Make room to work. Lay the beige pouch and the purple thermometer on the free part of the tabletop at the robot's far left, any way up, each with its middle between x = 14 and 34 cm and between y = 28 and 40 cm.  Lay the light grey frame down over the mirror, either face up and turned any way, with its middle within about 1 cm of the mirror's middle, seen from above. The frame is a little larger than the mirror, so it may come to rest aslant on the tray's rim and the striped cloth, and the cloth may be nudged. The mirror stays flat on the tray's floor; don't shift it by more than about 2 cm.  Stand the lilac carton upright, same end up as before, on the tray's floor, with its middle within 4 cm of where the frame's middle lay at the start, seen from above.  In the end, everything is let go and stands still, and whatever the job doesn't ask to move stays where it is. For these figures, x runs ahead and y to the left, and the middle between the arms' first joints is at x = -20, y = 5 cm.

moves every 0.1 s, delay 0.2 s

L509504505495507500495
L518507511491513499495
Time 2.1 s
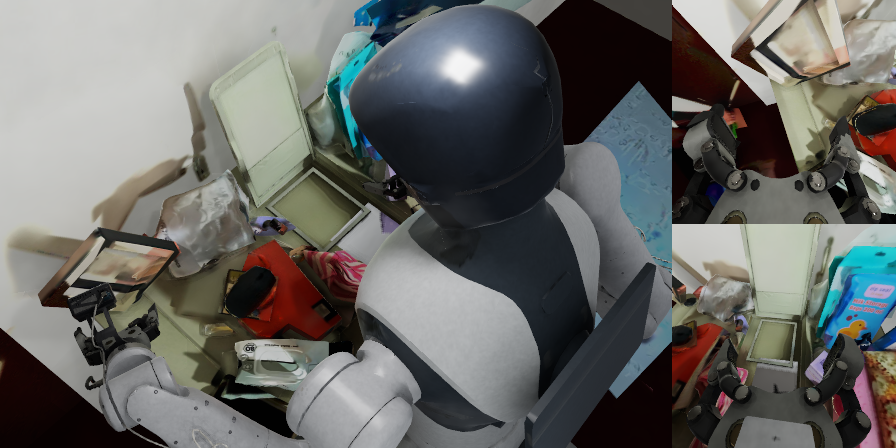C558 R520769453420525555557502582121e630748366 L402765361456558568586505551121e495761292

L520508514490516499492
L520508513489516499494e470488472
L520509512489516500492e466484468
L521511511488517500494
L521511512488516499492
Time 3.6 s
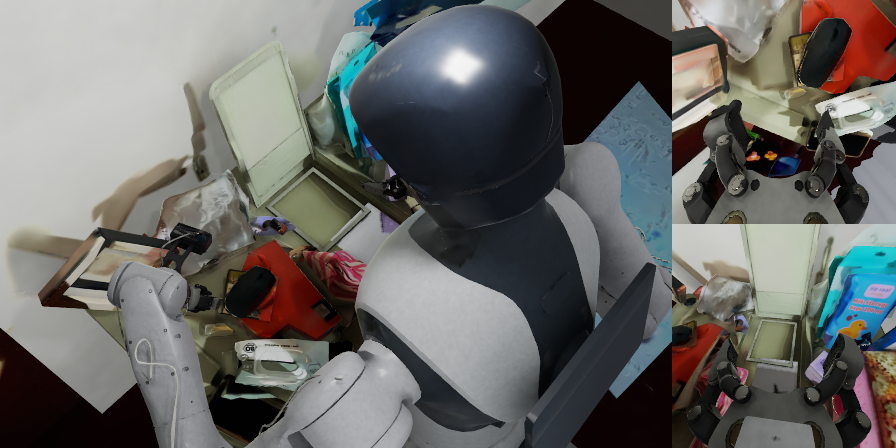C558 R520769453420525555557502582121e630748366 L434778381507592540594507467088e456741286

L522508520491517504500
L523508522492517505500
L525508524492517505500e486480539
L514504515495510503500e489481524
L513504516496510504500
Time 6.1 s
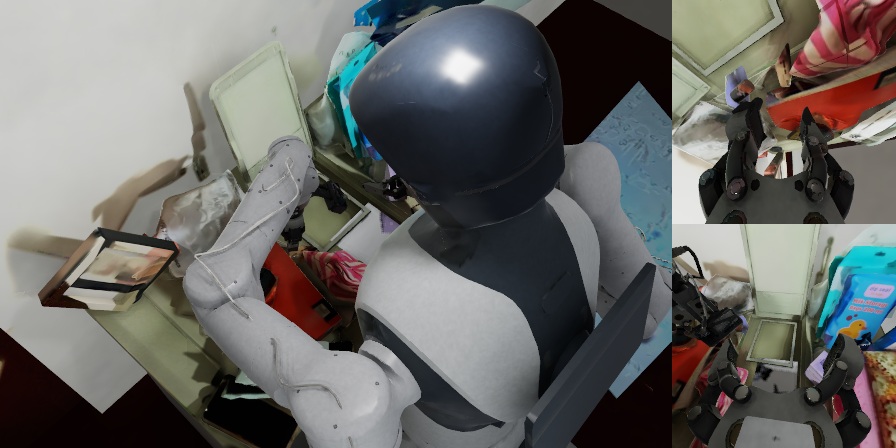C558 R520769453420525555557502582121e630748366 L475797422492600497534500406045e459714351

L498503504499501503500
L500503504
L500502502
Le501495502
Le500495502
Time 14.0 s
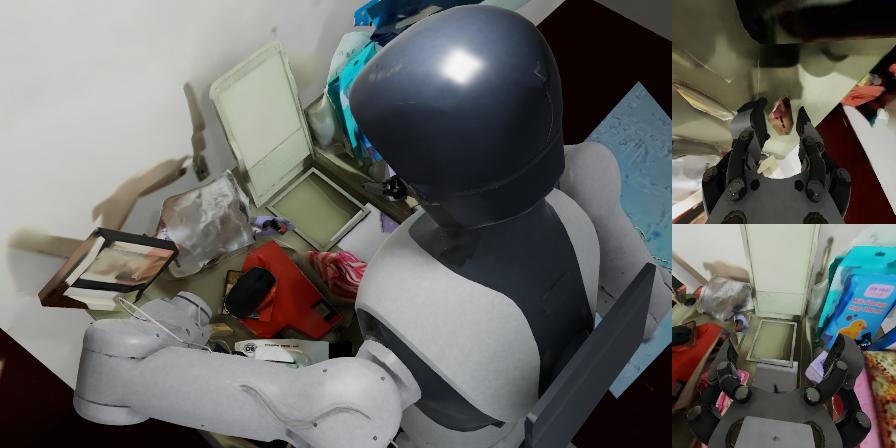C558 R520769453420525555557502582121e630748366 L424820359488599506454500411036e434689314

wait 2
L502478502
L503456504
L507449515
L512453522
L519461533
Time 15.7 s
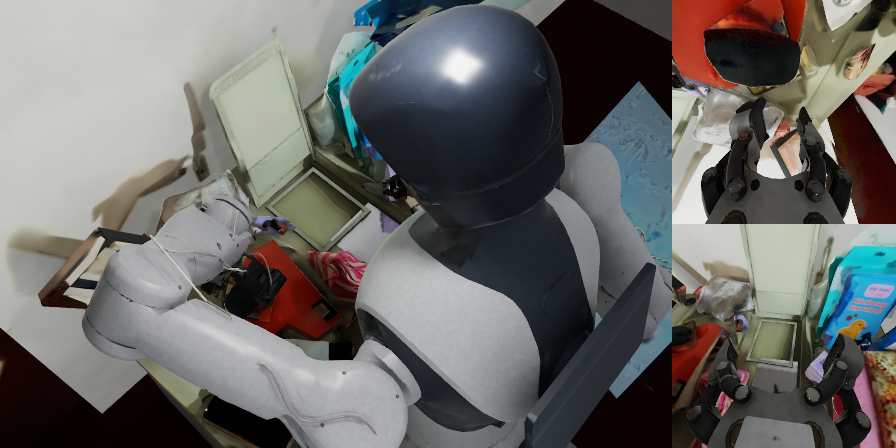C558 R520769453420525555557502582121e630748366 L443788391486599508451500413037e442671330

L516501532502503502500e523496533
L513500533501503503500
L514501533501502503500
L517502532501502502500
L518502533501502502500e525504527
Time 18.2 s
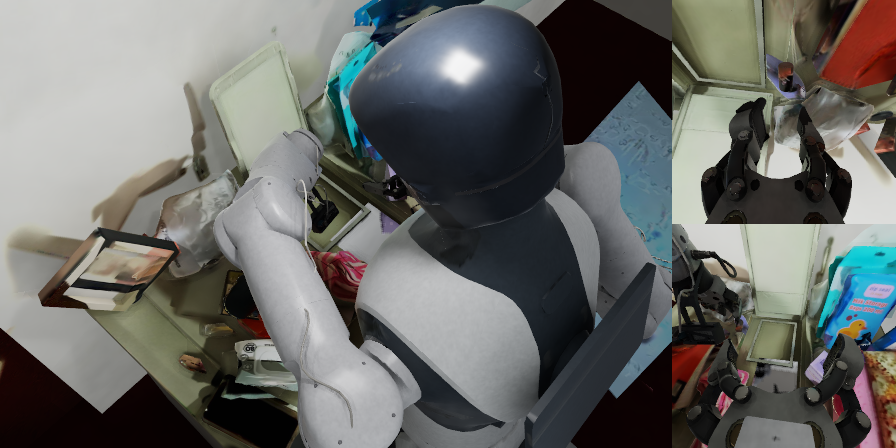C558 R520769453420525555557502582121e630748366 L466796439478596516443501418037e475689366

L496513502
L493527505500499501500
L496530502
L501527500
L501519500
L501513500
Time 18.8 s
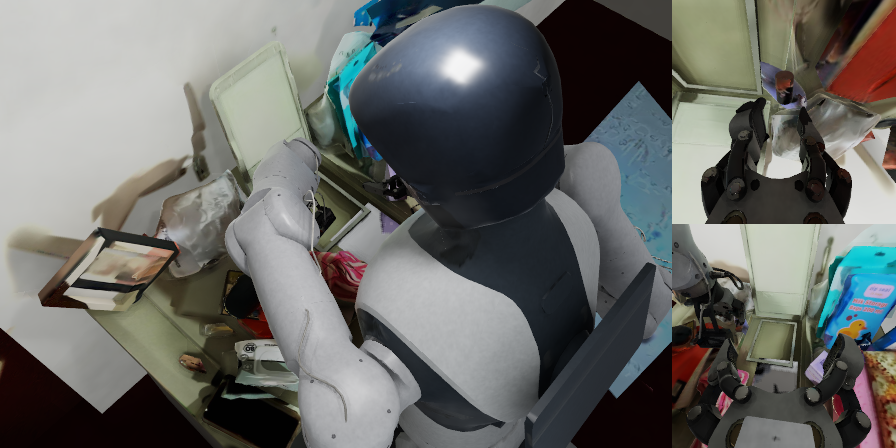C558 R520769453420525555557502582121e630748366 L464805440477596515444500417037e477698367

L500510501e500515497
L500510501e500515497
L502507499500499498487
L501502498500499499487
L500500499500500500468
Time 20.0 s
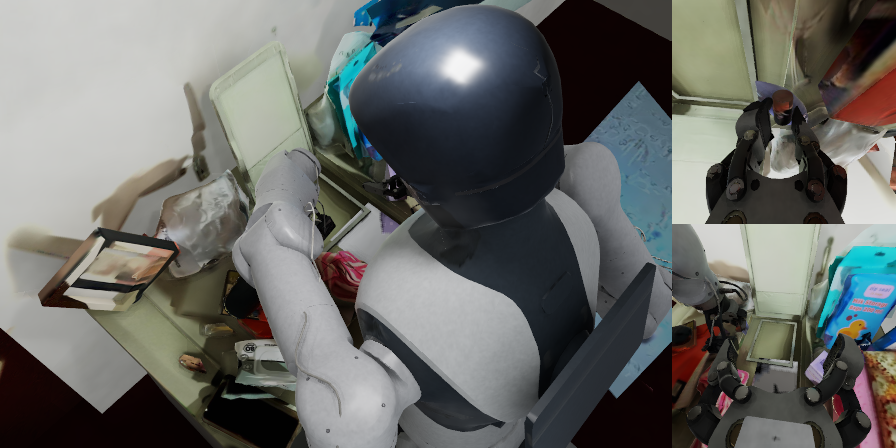C558 R520769453420525555557502582121e630748366 L464811440477596515444500417022e478704366

L507449502
L502466502e488476496
L500488503e494494497
L502501500
hold
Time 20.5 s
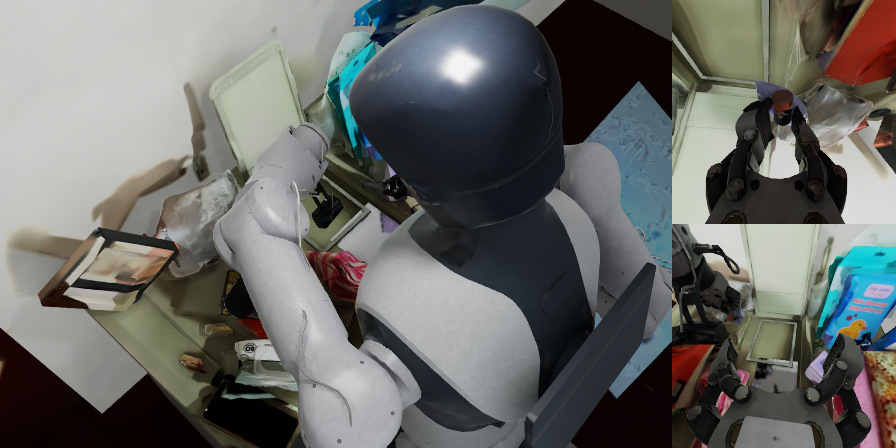C558 R520769453420525555557502582121e630748366 L468794441477596515444500417022e474690365

hold
hold
L491483487
L482466474
L474466473
L478476475
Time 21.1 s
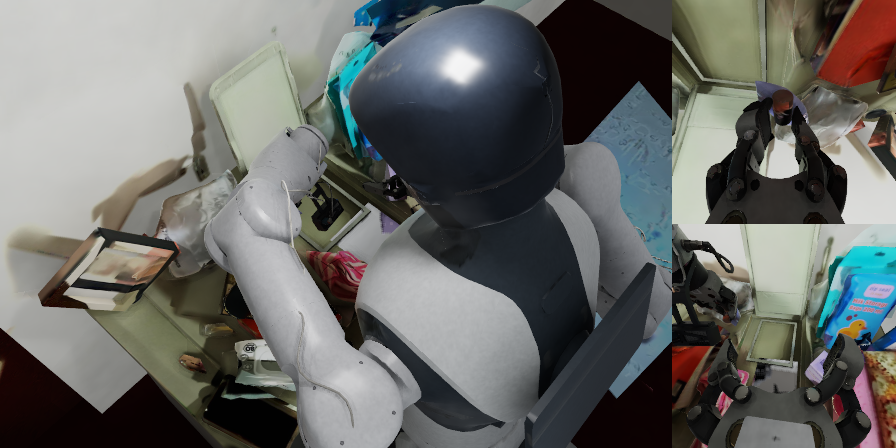C558 R520769453420525555557502582121e630748366 L466791437478596515444500417022e470687363

L480482475500501500490e489466483
L487488486e501472493
L481493483500501502490
L478497476500502501490
L472497472500502501490
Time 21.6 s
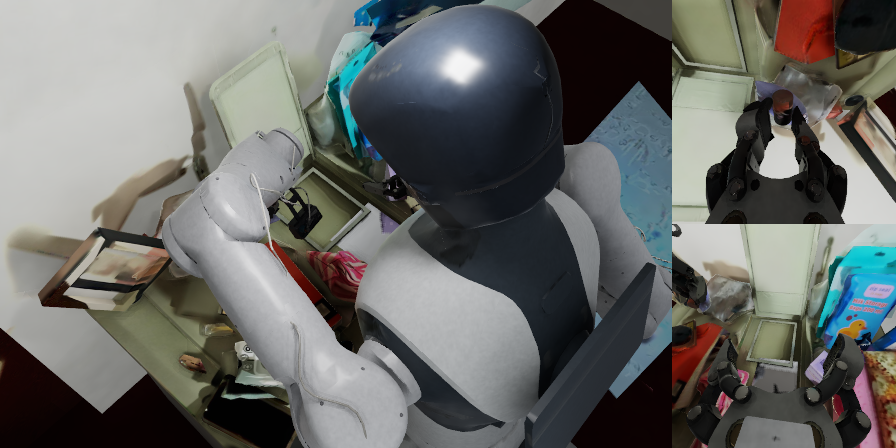C558 R520769453420525555557502582121e630748366 L457781426478596516443501418022e462671354

L482498483e496486490
L484499482499501500490e498487491
L479500477499502500490
L472500472500502500490
L483500481
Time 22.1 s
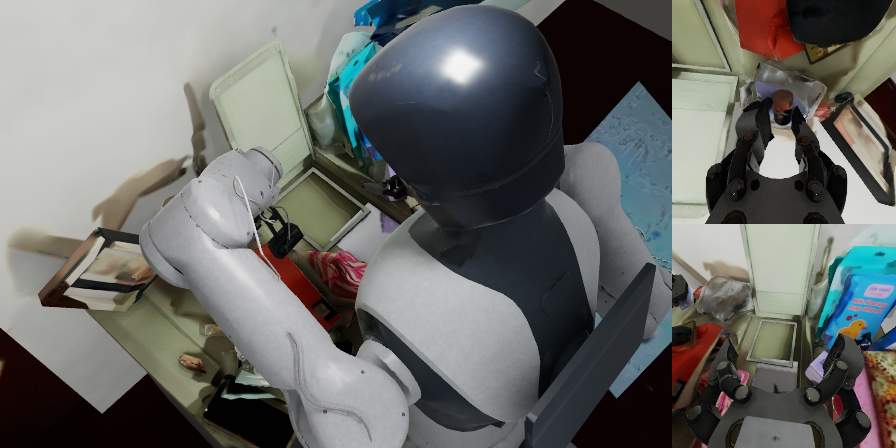C558 R520769453420525555557502582121e630748366 L447780415478596517440500420022e457665348

L483500481
L479500477500502500490
L473500471
L484500481
L484500482500501500490
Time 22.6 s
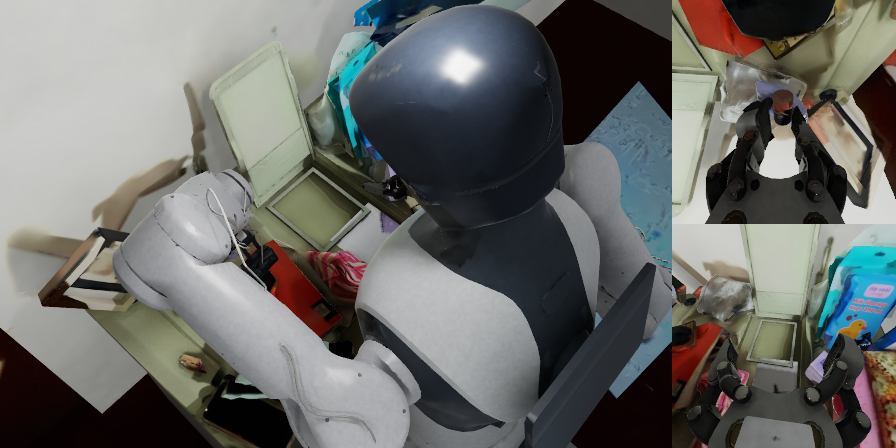C558 R520769453420525555557502582121e630748366 L436780404479596518438501422022e452661339

L479500478500503500490
L473501471499502500490
L484500482e491499484
L484503482e490502484
L481506478500502500490
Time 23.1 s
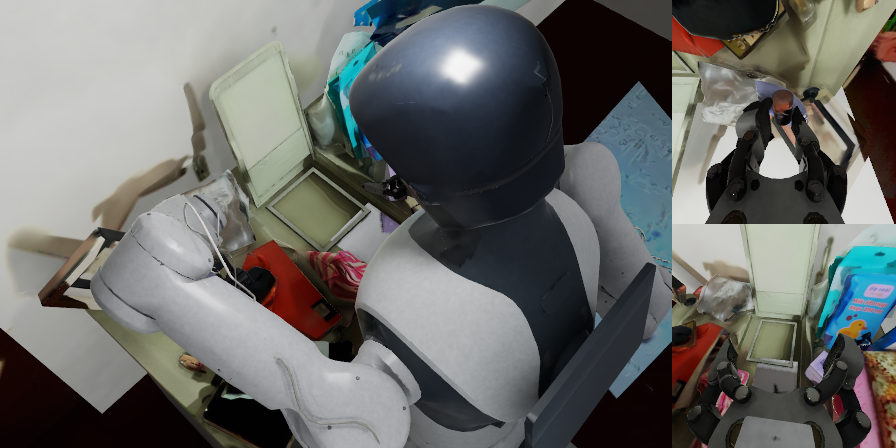C558 R520769453420525555557502582121e630748366 L426780393479596518435500424022e448659332

L476509471
L485505481
L487511485500500500490
L485519483501502500490
L479525476
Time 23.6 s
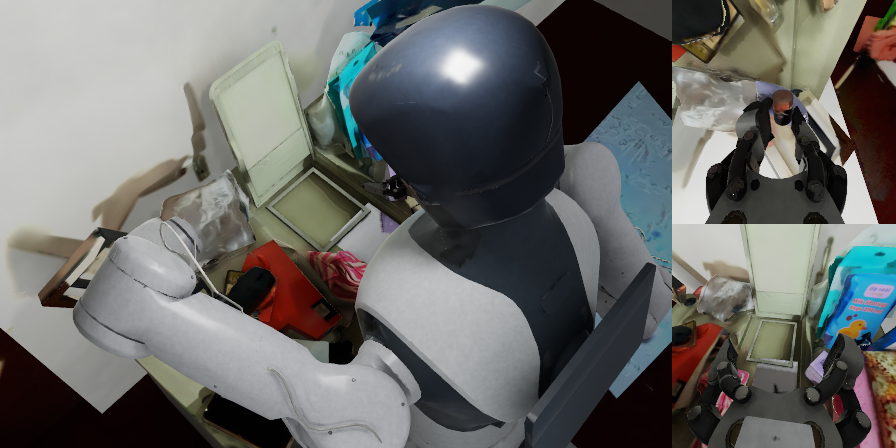C558 R520769453420525555557502582121e630748366 L418783384480596518433500425022e444660325

L487516485
L492520492
L493529495
L494534491
L496523493
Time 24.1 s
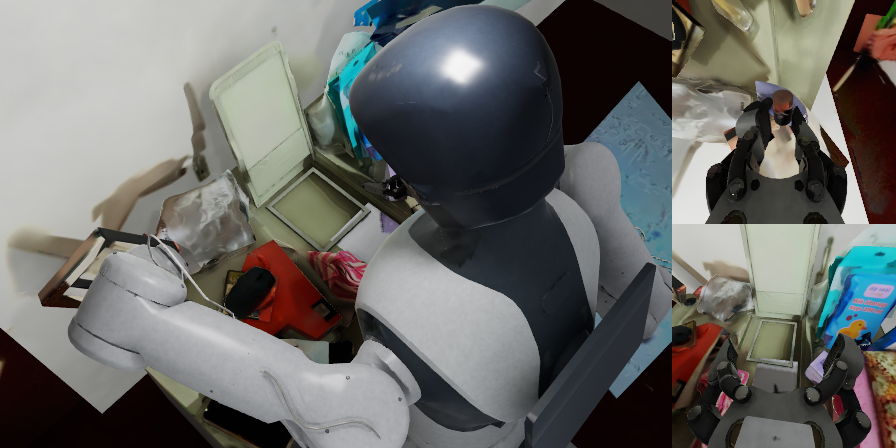C558 R520769453420525555557502582121e630748366 L412793377480596519433500426022e441667324

L497518496
L497518498
L498518497
L499514498
L498511500
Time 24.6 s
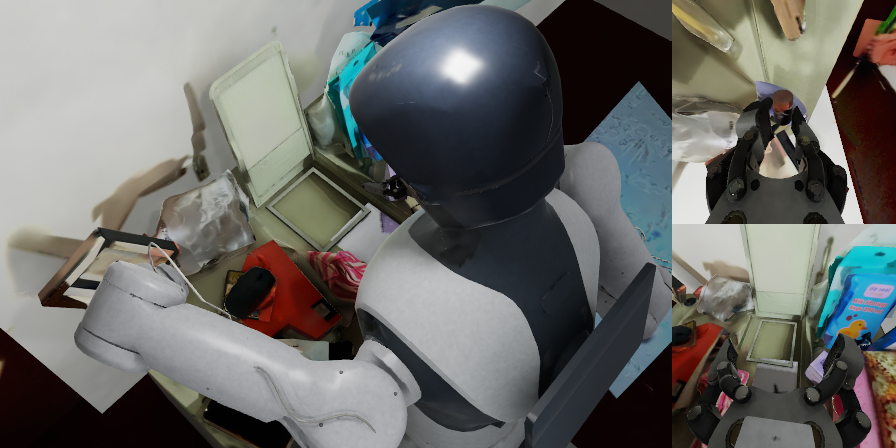C558 R520769453420525555557502582121e630748366 L410805374480596519433500426022e439676326

L499509500e497510498
L499507500e497509497
L499507499
L498507499
L498507499
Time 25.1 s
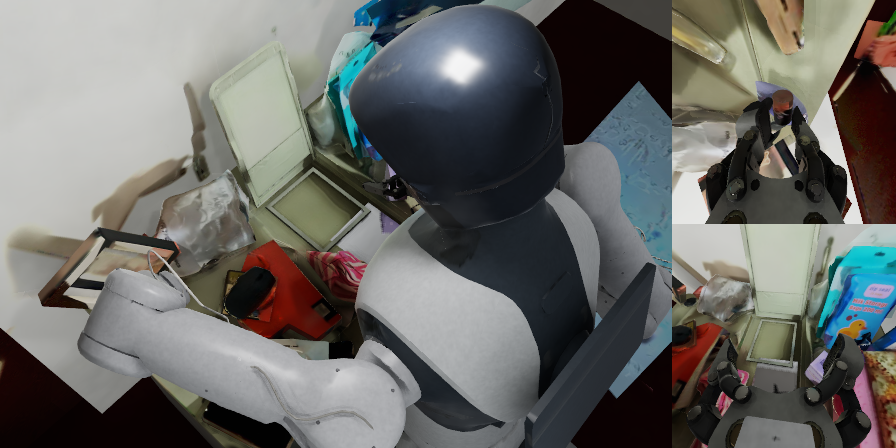C558 R520769453420525555557502582121e630748366 L409810374480596519433500426022e438680326

L499505500
L500502501
hold
hold
hold
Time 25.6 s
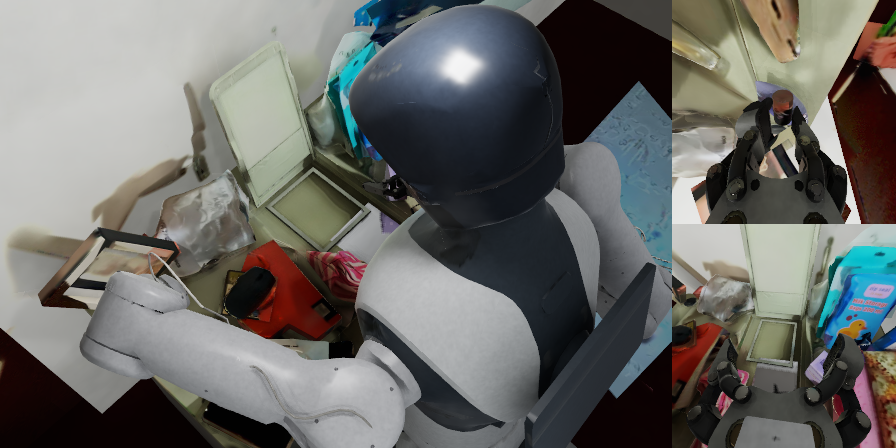C558 R520769453420525555557502582121e630748367 L409812373480596518433500426022e438682326

R498507499501494495493 L500500501500501500529
R495513498501489489493 L500500500500501500529
R496513500502489488488 L500485499500500500524
R495510501502489490492 L500470499499500500506
R497509501502491492495 L498468500
R497508501502492491492 L500468498
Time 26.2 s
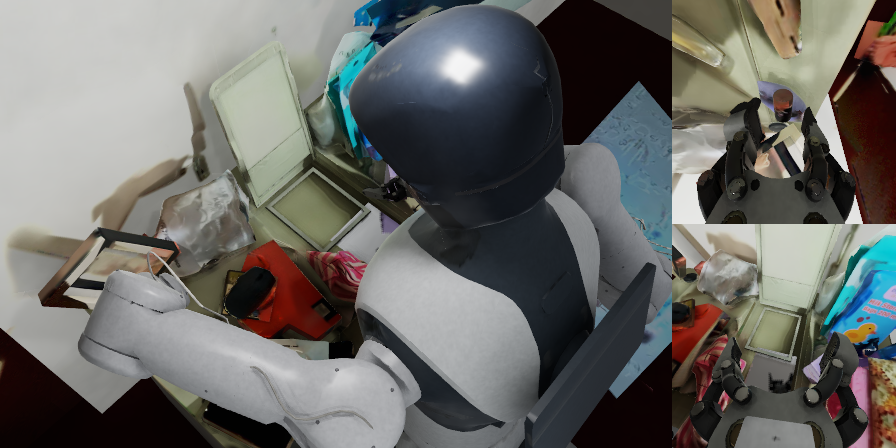C558 R518774451417535544545494589110e632749374 L409809374480596519432500427050e438679325

R496511500501491490492 L502466494
R496508501502491492495 L501469495
R497509501502491492492 L501468494500500500510
R496511500502490491493 L503466491500500500510e504475477
R496509501502492492495 L502469493500500500506e504479478
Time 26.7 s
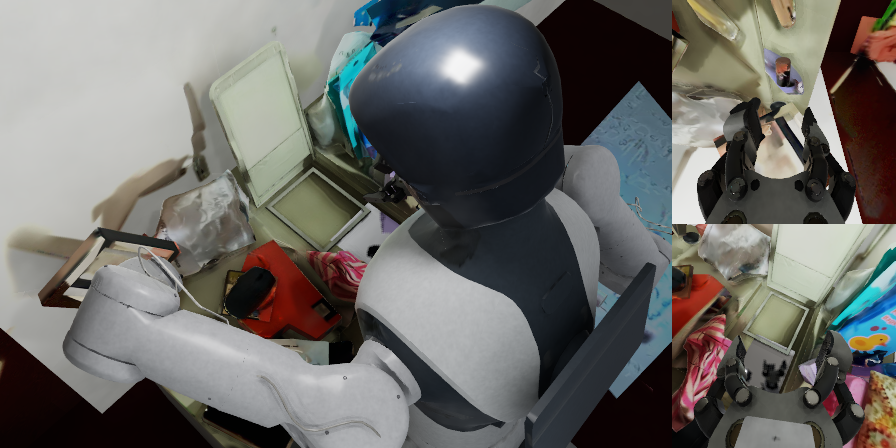C558 R516779451418547531528486595099e633750386 L410793372480596519432500427052e440667320

R495510500501490491492 L502484497
R495513498501487488492 L500495499
R495514500503487487488
R494514500503487488492
R493514500502486487488
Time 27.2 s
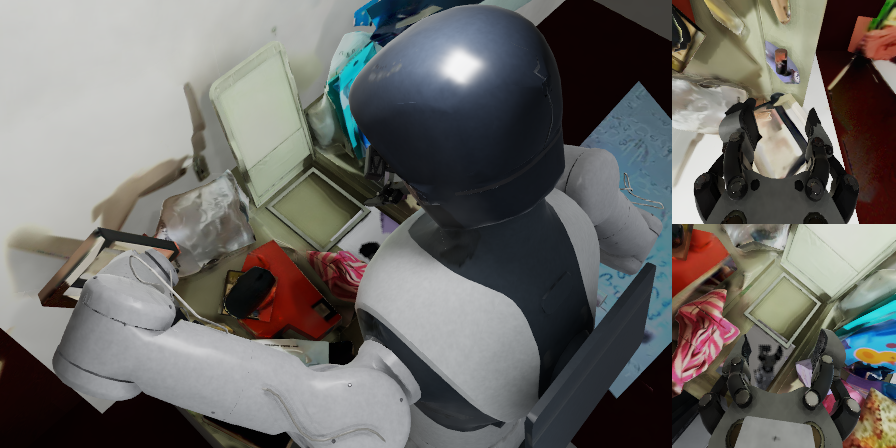C558 R514786450423562517507481598086e631751399 L411784370480596519432500427059e441660314

R494514501502486487492
R493513501502487488489
R494514501502487487492
R493513500502487487488
R493513501503487488492
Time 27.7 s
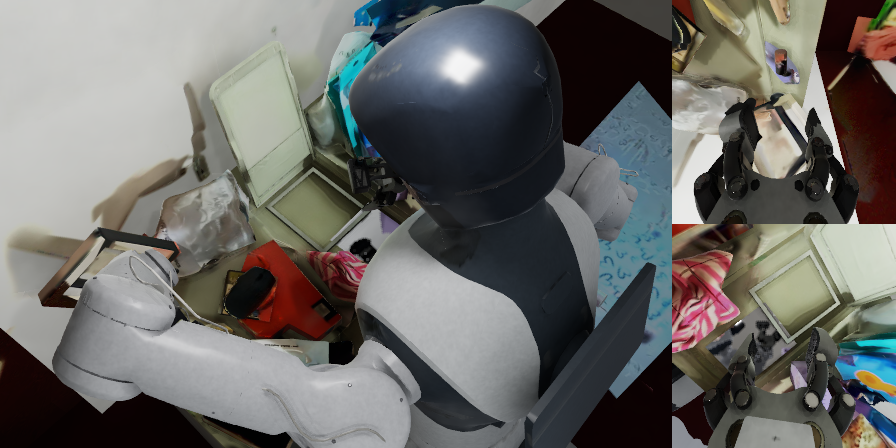C558 R512794448438578501478481596069e624751416 L411784370480596519432500427059e441660313

R493513501502486488488
R494514501502487488492e476492531
R493513502502487488488e475489532
R495514502502486487492
R495507503502492493495
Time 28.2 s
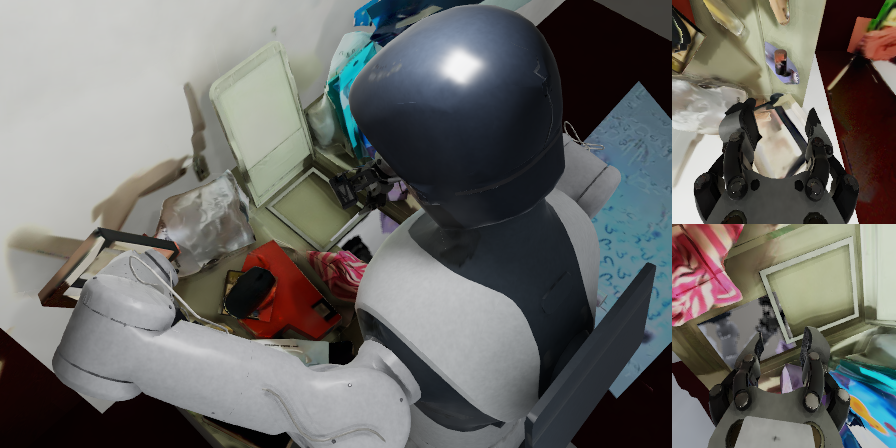C558 R510802447458590491451486586051e612749429 L411784370480596518432500427059e441660313

R494505500501494494492e485490518
R497509499501492492492e483487521
R498508503503492492495
R498504503502496495500
R496504499500496497493
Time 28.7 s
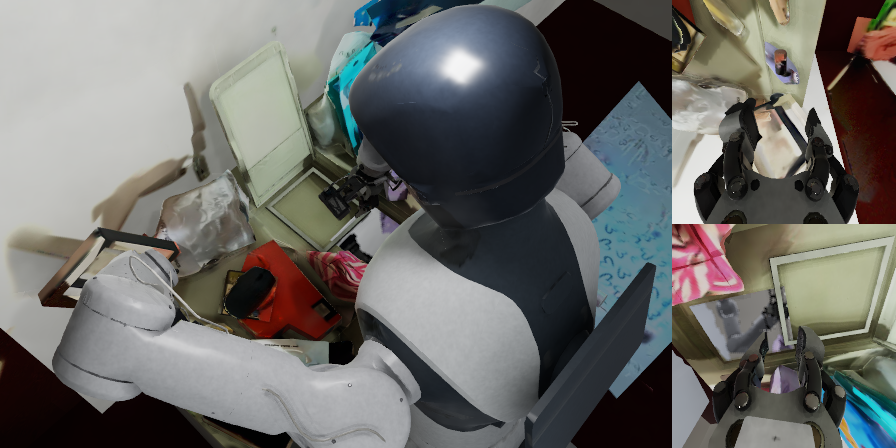C558 R508807447475596488436493577038e602745439 L411784370480596518432500427059e441660313

R497505499500495496493e488487515
R497506499501495495495e486484518
R500505504502494494500
R499505502501495494500
R497503500501497497500
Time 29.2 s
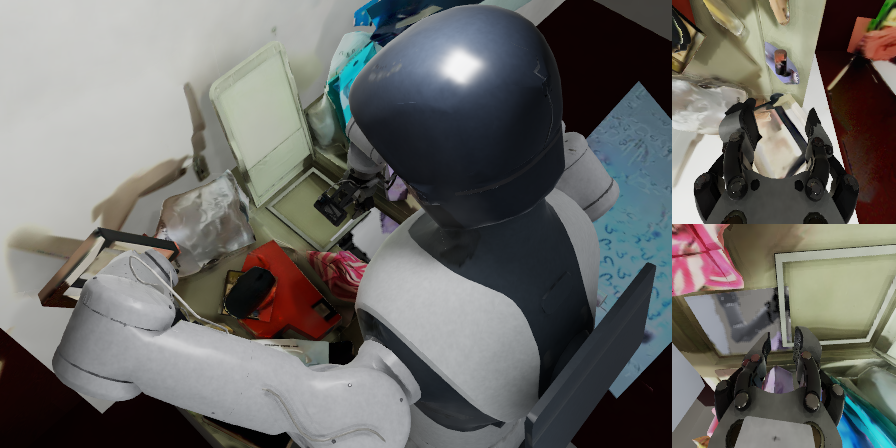C558 R507810446484598487429498571031e596742444 L411784370480596518432500427059e441660313

R497500500e497494505
Re500493505
R501500502
hold
hold
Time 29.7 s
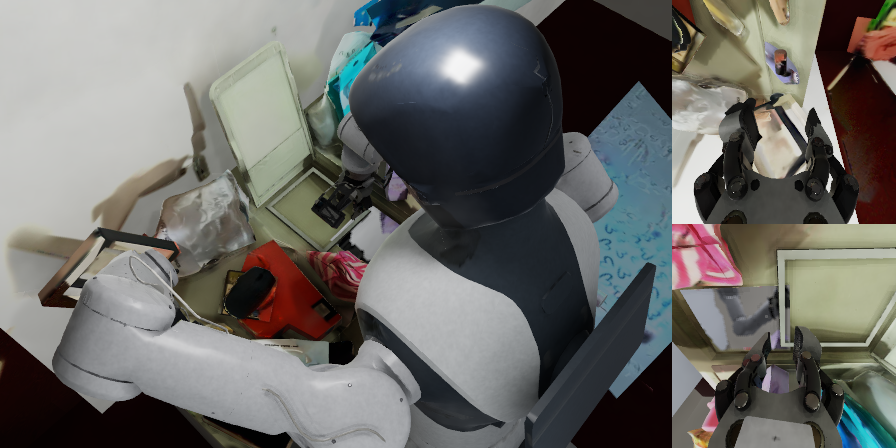C558 R507811446488599488427500568031e592740445 L411784370480596518432500427059e441660313

hold
R497514497
R495528493
R495533487
R497520489e493497503
R499515494e494492507
R501516503
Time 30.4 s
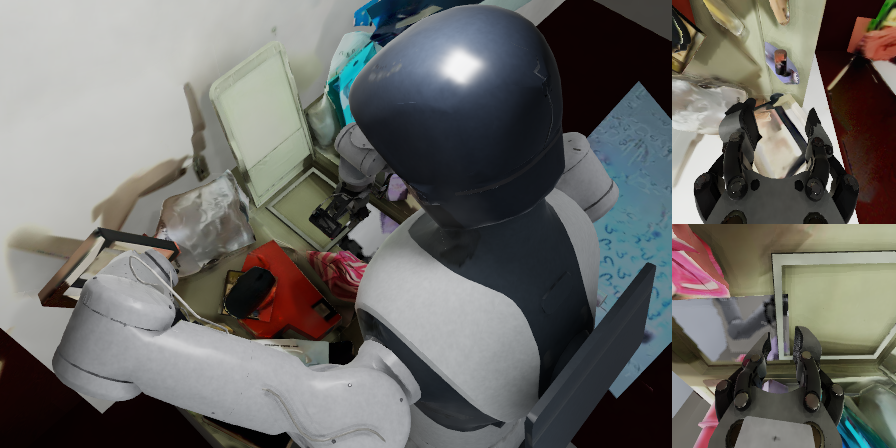C558 R505821444488599488427500568031e590743443 L411784370480596518432500427059e441660313

R502512502
R500507498
R499506498e496494505
R500505498499499500470e497493506
R501501502500499500470
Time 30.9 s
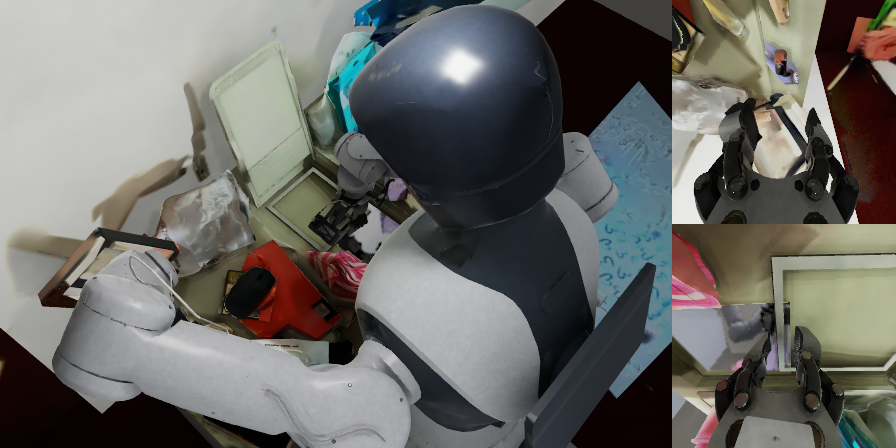C558 R505826444488599488427500568031e588742444 L411784370480596518432500427059e441660313

R501500502500500500483
R500500501500500500492
R500500500500499500492
R500500500500499500492
R500495501
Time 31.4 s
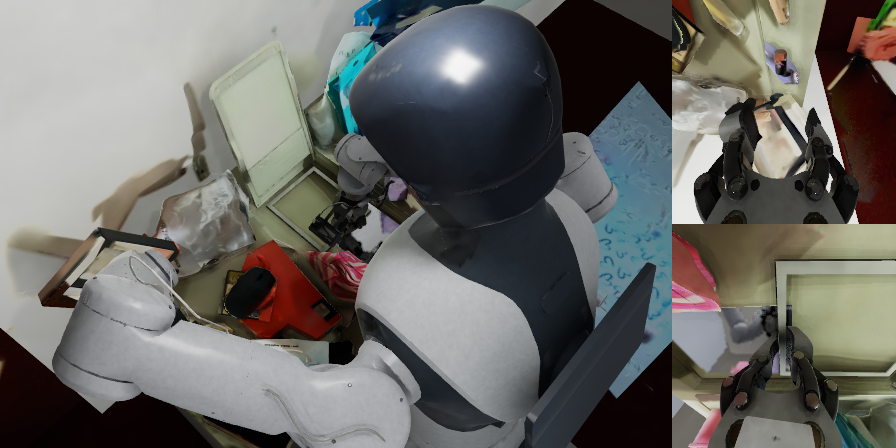C558 R505827444488598487426500568009e587740445 L411784370480596518432500427059e441660313

R501490501
R503485503
R505483505
R504489505e505489508
R501496503e501492506
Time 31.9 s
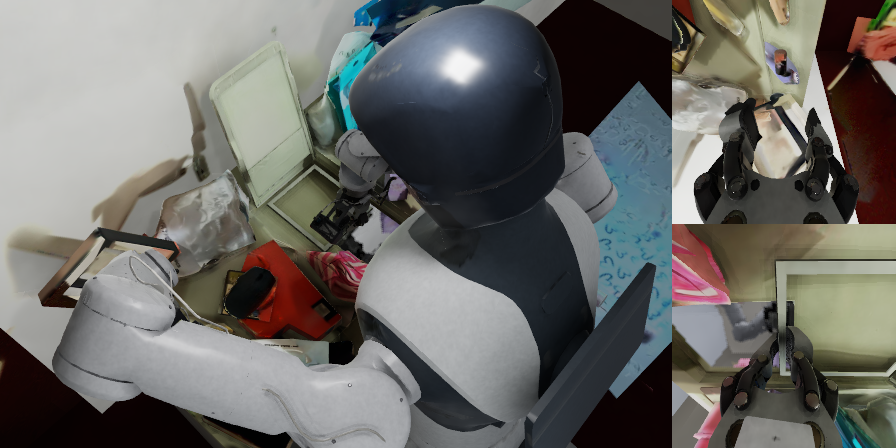C558 R506823444489598486426501567009e589739447 L411784370480596518432500427059e441660313

hold
hold
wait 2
R508500503505500496492
R516501506510500491492
R519501497508499493492
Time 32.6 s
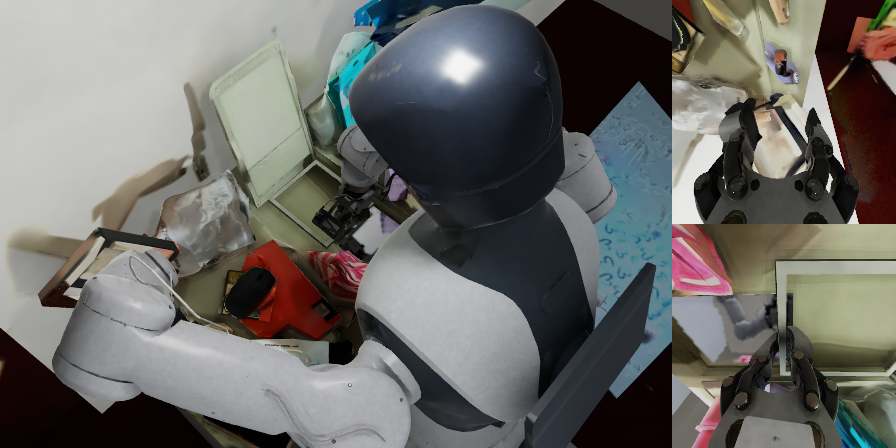C558 R507821445489599489426500568009e590736448 L411784370480596518432500427059e441660313

R518501488504499496492
R525502482e516493503
R529502477e521492503
R520501485
R520501484500498500492
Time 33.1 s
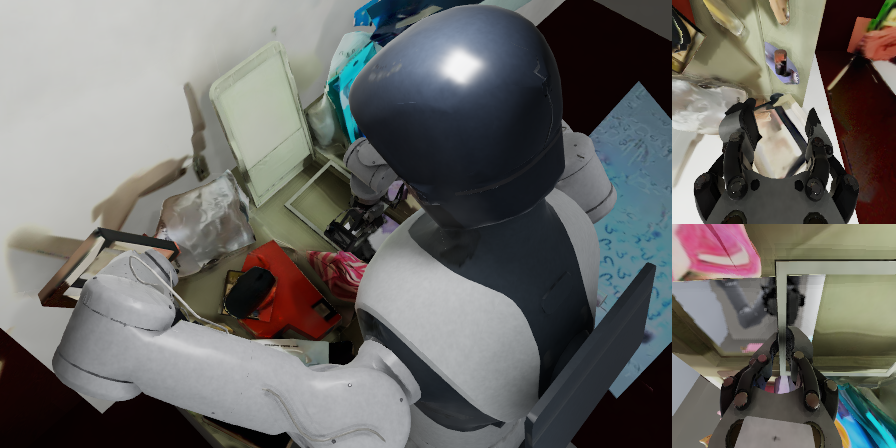C558 R517822441498600498426499568009e593735449 L411784370480596518432500427059e441660313

R525501479
R524502479
R524502480
R524501480500499499492
R523502480
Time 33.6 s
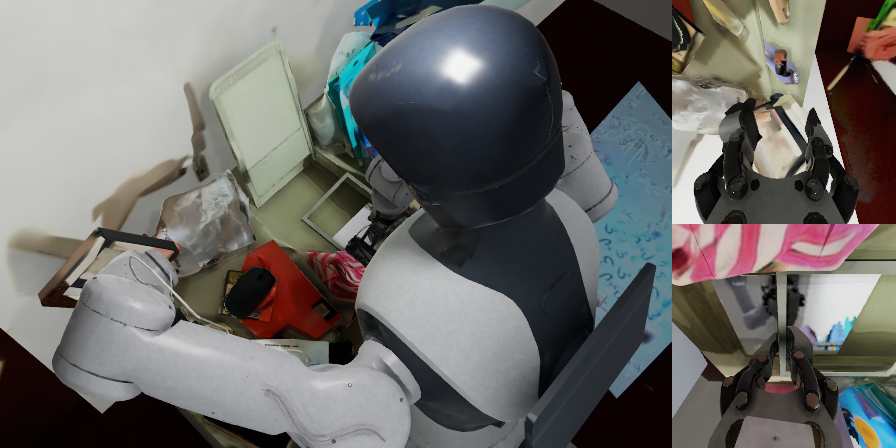C558 R528822433497600499425499567009e602733449 L411784370480596518432500427059e441660313

R519502485499498500492
R516502488
R515502490
R511501490
R509501492
